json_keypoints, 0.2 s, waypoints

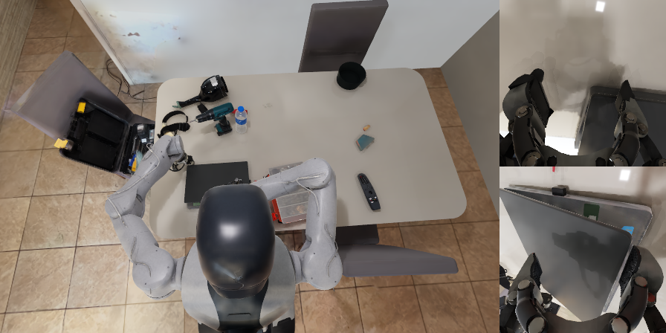R 333 -1 68, 37 -1 -93, -93 -6 -36, 99. L 497 287 20, 0 0 -100, 19 -98 0, 79. Camera 55 -39 1241, 32 -1 -95, -5 -100 -1
{"right": {"points": [288.7, -0.4, 179.5, 387.9, 2.7, 89.6, 277.3, -4.7, 46.1]}, "left": {"points": [497.0, 286.2, 139.5, 506.3, 238.1, 19.3, 487.7, 335.2, 19.7]}}

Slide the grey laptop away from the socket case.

{"right": {"points": [291.8, -6.3, 181.0, 392.6, -5.5, 92.9, 283.1, -10.3, 47.5]}, "left": {"points": [498.4, 288.9, 138.5, 507.1, 241.2, 18.3, 488.4, 337.2, 18.7]}}
